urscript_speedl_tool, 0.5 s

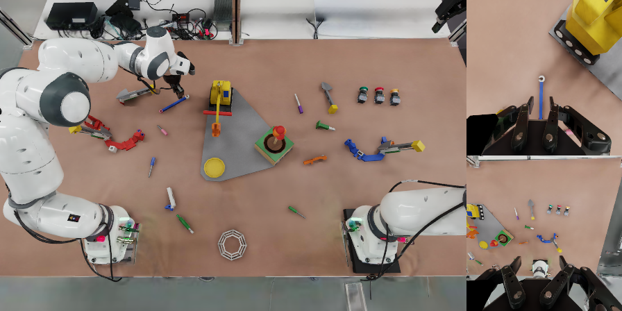R 600 515 554, -2 99 -15, 100 2 2, 84. L -271 985 675, 0 100 -2, 59 -2 -80, 36. Camera 1058, 0 94 34, 100 0 0

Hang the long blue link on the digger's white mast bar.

speedl(in_tool([0.000, 0.000, 0.000, 0.00, 0.00, 0.00]), a=5) # right
rq_move(2) # right
speedl(in_tool([-0.001, 0.000, -0.002, 0.01, 0.01, -0.01]), a=5) # left
rq_move(147) # left
